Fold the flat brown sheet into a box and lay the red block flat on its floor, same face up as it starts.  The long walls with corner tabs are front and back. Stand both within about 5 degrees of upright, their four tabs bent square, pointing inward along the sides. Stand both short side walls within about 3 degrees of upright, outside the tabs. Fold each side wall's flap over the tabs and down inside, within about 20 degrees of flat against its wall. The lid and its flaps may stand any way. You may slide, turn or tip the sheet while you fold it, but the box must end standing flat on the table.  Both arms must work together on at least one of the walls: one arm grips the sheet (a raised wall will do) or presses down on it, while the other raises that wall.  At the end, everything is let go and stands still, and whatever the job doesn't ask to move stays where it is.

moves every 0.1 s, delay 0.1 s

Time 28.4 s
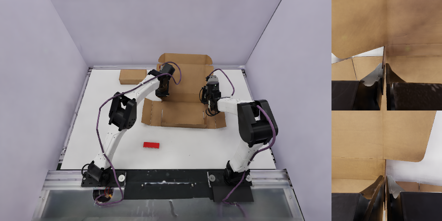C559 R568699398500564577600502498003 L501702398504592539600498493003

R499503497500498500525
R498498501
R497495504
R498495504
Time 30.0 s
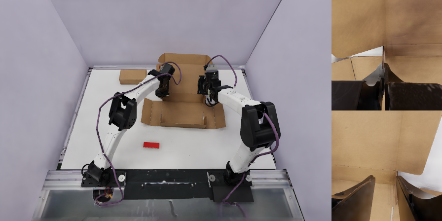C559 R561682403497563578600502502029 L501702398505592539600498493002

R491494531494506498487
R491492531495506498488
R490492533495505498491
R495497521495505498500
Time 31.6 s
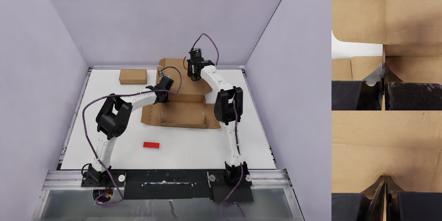C559 R548685434501570571600499500000 L501702395506572569600499492002

R508519494495504500500 L502488503526498497499
R508522492495504500500 L501491501522499498499
R508521493495504500500 L500492500517499499499
R508516495496504501500 L500492502512500499499
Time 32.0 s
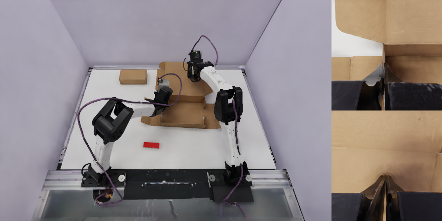C559 R549689432501572569600499499000 L501703393506557582600499493002

R507511497498504501500 L500493501509500500499
R507511497498504501500 L500495499507500500499
R507513495497504501500 L500497497508500501499
R506511495497503501500 L498499496508500501499
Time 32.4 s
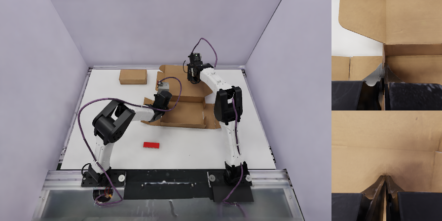C559 R549692431502574568600498499000 L501703393507549587600500492002

R506509496498503501500 L498500495507500501499
R506508497498503501500 L498500496505500501499
R506505498499503501500 L499500498503500502499
R505501499500503501500
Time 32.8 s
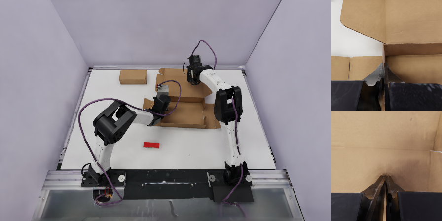C559 R549695430502575566600498499000 L501703391507543590600500492002

R505501499500503501500
R505500499499503501500
R505498500500503501500
R505497500500503501500
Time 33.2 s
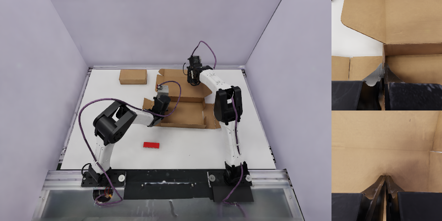C559 R549696430502575566600498499000 L501703391507543590600500492002

R504498500
R503498499
R502498499
R503498499
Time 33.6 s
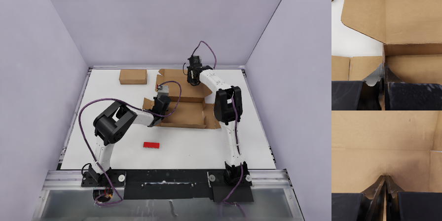C559 R549696430502575566600500497000 L501703391507542590600501492002

R503498499
R502498499
R502498499
R502498499
R502498499
R502498499
R502498499
R502498499
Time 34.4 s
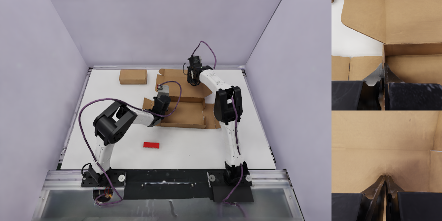C559 R549696429502575566600500497000 L501703391507542591600501492002

R502498500
R501498500
R501498500 L499502499
R501497500 L499502499
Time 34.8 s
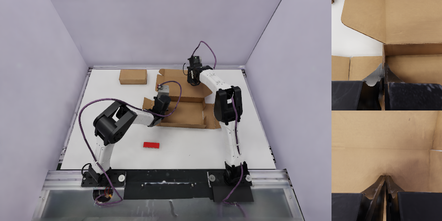C559 R550696429503575566600499497000 L501702391507542591600502492002

R501497501 L499502499
R500497501 L499502499
R500497501 L499502499
R499497501 L499502499
R499497501 L500502499
R499498501 L500502499
L499502499
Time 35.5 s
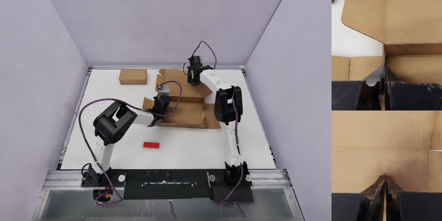C559 R550696429503575566600499497000 L501702391507542591600502492002

hold
hold
L500502499499500500529
L500501499499500500529
L501500500500500499524
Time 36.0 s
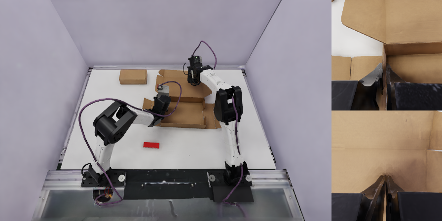C559 R550696429503575566600499497000 L500704391506544590600504492017

L504492504503499496500
L505489505504499495500
L505489505504500495500
L506489505504500495500
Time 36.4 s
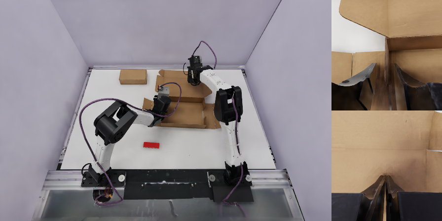C559 R550696429503575566600499497000 L499706390505546589599506492030

R499492493 L503483502502500497513
R499484485 L500478498499500499513
R499480477 L498465496497500501515
R499478474 L497450495496500502506
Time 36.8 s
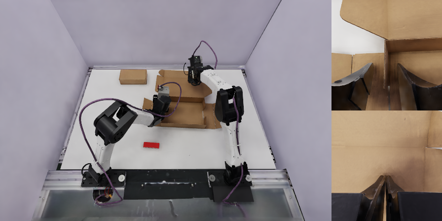C559 R551693426503575566600499496000 L499705389504547588599507492044

R498485480 L499448497
R494496476496500503500 L498462487491499499500
R490505471491499506500 L495484474482497499500
R489511463487498508500 L492500462473497501500
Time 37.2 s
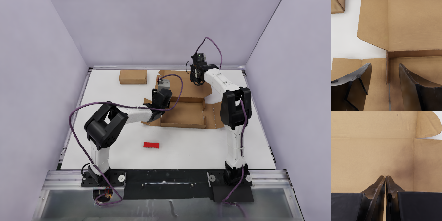C559 R552685421503575567600500495000 L499691389503549587600505493047

R488509458486497510500 L492503455470498501500
R489506456486497511500 L494497454470499501500
R490505455486497511500 L494493455471499500500
R492505456487498511500 L495491456472498499500
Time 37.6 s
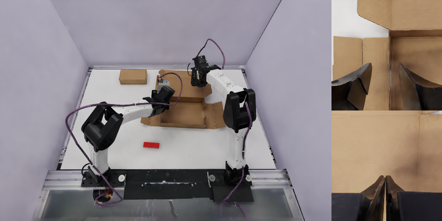C559 R551685412498580560600505497000 L498693382501566575600505494047

R492507455486498510500 L494491455472498499500
R493509454485498510500 L494493454471498500500
R493508455485498510500 L494493454471498500500
R494508455485498511500 L493497454471498501500
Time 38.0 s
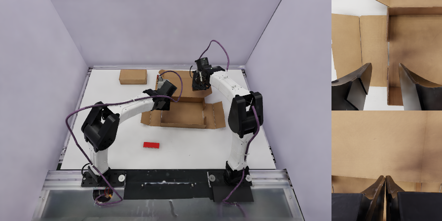C559 R550683401490584553599513498000 L499689374501581559600502495047

R496508455485498511500 L492503453470498502500
R496508458486498511500 L492509456470498503500
R496508460487499510500 L493510460471498503500
R497512462487499509500 L494508467476498502500
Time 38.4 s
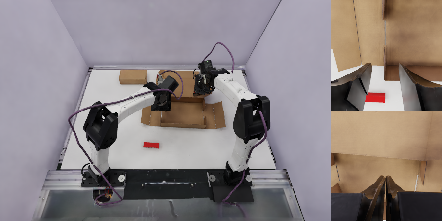C559 R550682391483588545598520498000 L500687366502591542600500495047

R498517463488500508500 L494505475481498502500
R497523468491500506500 L495516483487498500500
R496527473494500505500 L496526490491498500500
R494523483497500504500 L496529492493498500500
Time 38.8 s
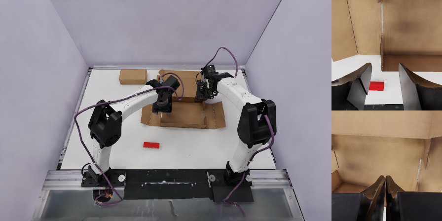C559 R551684381480590539597523496000 L501688362502595531600499495047

R492522489498499504500 L494531492493497501500
R492520491499499504500 L493528493494497501500
R493521490498499504500 L493524492494497501500
R493521488497499504500 L492521492494498501500
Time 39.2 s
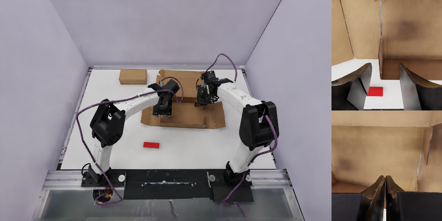C559 R552690377480591537597523495000 L501696361502596529600500496047

R492516491498499504500 L492518492494498501500
R492514492498499503500 L492517491494498501500
R492513492498499503500 L491517491494498501500
R491514492498499503500 L491518491494498502500
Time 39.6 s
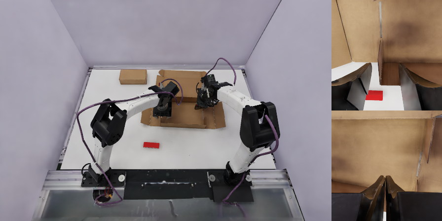C559 R552693375480591537597524495000 L501698361502596529600499496047

R491516490497499503500 L491519491493498502500
R491516490497499503500 L491518491493498502500
R491513491497499503500 L491515491494498502500
R491510493497498503500 L490512490494498502500
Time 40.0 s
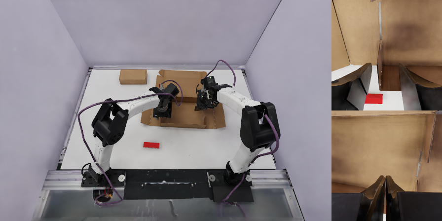C559 R553695374480591537597524494000 L501701361502596529600500496047

R491508494498498503500 L491509491494498501500
R491508494498498503500 L491508491494498501500
R491508494498498503500 L491508491494498502500
R491508493497498503500 L490508491494498502500
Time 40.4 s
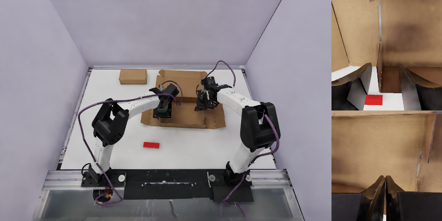C559 R553695374480591537597524494000 L501702361502596529600499496047

R492508493497498502500 L491507491494498502500
R493506496498499502500 L491506492495498502500
R496505497 L494504493496499502500
R499505499 L497502495
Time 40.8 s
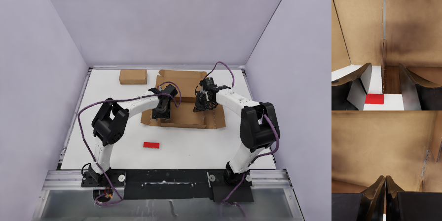C559 R550696373477590536596526495000 L499703359501597525600500498047

R501504500 L499501498
R501503500
R501503500
R501503500 L501498501
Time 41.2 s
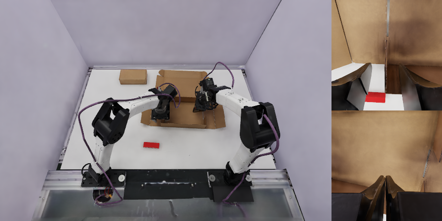C559 R550696373476590536596527495000 L499704358499597523600501498047

R501503500 L502498501
R501503500 L501498501
R501502500 L501498502
L501498501
L501498501
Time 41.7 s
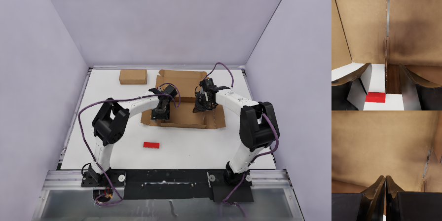C559 R550697373477591535596527495000 L499704358499597523600501498047

L501498501
L501498501
L501498501
L501498501
L501499501
L501499501
L502499501501500499481
L502499501501500499481
L502499501501500499468
L502499501501500499481
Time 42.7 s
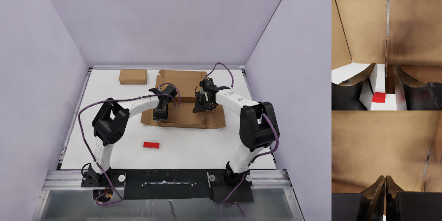C559 R550697373477591535596527495000 L499704358499597523600501498027

L502499501501500499487
L501499501
hold
hold
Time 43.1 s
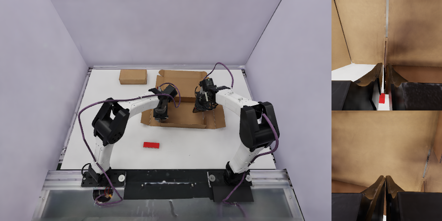C559 R550697373477591535596527495000 L499704359500597524600501498011

L500499499500500500489
L500499499500500500489
L500499499500500500495
hold
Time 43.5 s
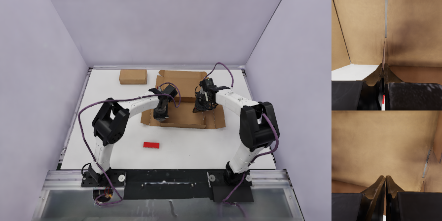C559 R550697373477591535596527495000 L499704359500597524600500498002

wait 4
L499500499497500501499
L498501499494500501499
L499501500493500501499
L500503502492500501499
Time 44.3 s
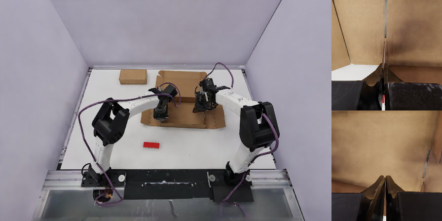C559 R550697373477591535596527495000 L499703358500597523600500498002

L499507502493500501499
L497510501494500502499
L496510500495500502499
L497508501496500502499
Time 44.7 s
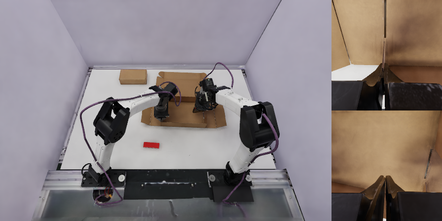C559 R550697373477591535596527495000 L500703359501598520600499498002

L497508501496500502499
L497508501497500502499
L497506500
L497502499
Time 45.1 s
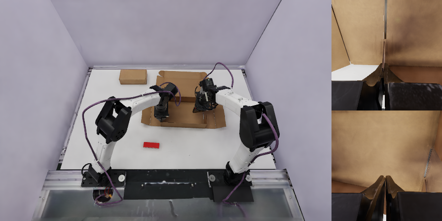C559 R550697373477591535596527495000 L500704359500598517600500499002

L498500500
hold
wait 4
L499500501500501500529
L499500501500501500529
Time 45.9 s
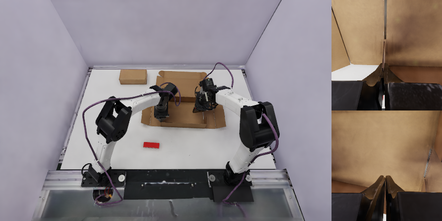C559 R550697373477591535596527495000 L500705359500599517600500498005

L499500501500500500525
hold
L502500501
L502500501
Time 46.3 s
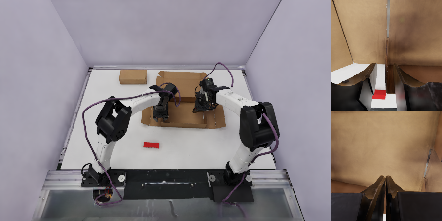C559 R550697373477591535596527495000 L499705359499599516600502497030

L502500501
L498489498499499501513
L495479496497500502513
L499461504499500501515
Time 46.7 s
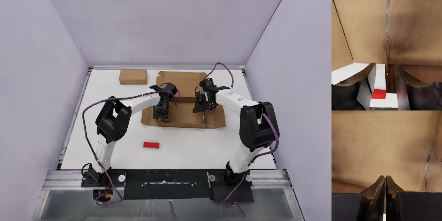C559 R550697373477591535596527495000 L499703358498599516600502497042

L503447512501500499506
L490446520506501492513
L473452521509502487509
L457472518509502484516
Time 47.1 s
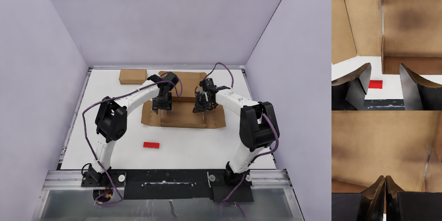C559 R550697373477591535596527495000 L499690365503598521600498498053

L459476523514502479510
L480478523516503480507
L490488520516505481510
L496496518514506483510
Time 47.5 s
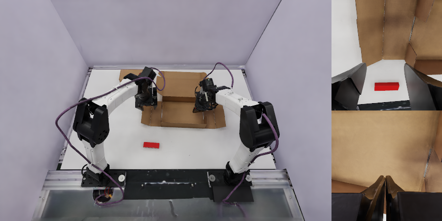C559 R550697373477591535596527495000 L482687369512596527599487503067

L493501513512505484507
L490497514511503486500
L496490514512503488500
L501486512512504489505
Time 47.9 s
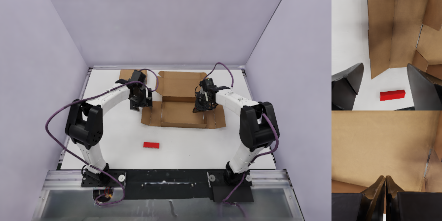C559 R550697373477591535596527495000 L476693371520593531598478502075

L504486509510504490505
L503487507509504491500
L501488507508503491500
L500489505508503492500
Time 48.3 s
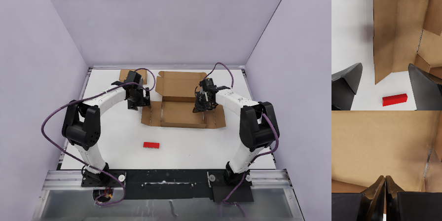C559 R550697373477591535596527495000 L474694374524590535596473501079

L500488505508503492500
L501488505508503493500
L503486505507503493500
L506485504507503494500
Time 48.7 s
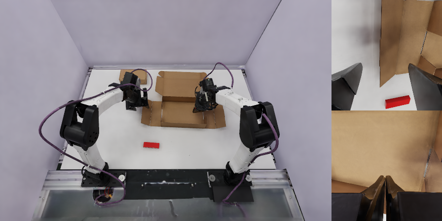C559 R550697373477591535596527495000 L471695374526590536596471502079

L507485503507503494500
L508485502506503495500
L508485501506503495500
L507485501506503495500
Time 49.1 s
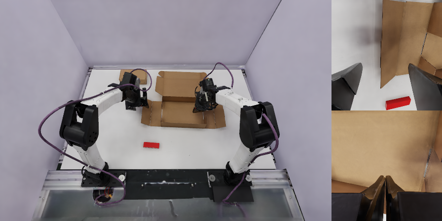C559 R550697373477591535596527495000 L471695374527589537596470501079

L507486502505503495500
L505490502504502497500
L503497502
L501502500
